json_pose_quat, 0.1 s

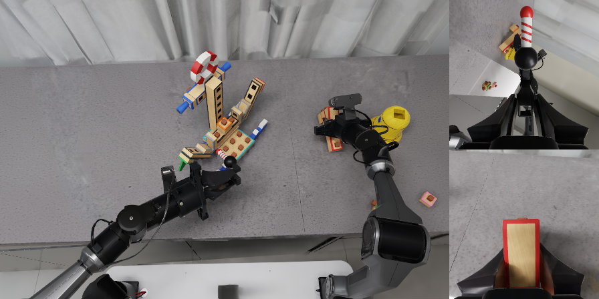R 473 -325 54, 73 10 -68, 14 -99 0, 31. L 238 -12 211, 49 -84 -22, 47 4 88, 20. Camera -6 -8 888, 42 1 -91, -2 -100 -2
{"right": {"position": [0.473, -0.325, 0.054], "rotation": [0.026, -0.915, -0.063, -0.398], "gripper": 0.031}, "left": {"position": [0.238, -0.012, 0.211], "rotation": [0.624, 0.691, 0.365, 0.024], "gripper": 0.020}}

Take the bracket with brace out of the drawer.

{"right": {"position": [0.472, -0.319, 0.057], "rotation": [0.032, -0.909, -0.067, -0.410], "gripper": 0.000}, "left": {"rotation": [0.624, 0.691, 0.364, 0.024], "gripper": 0.000}}
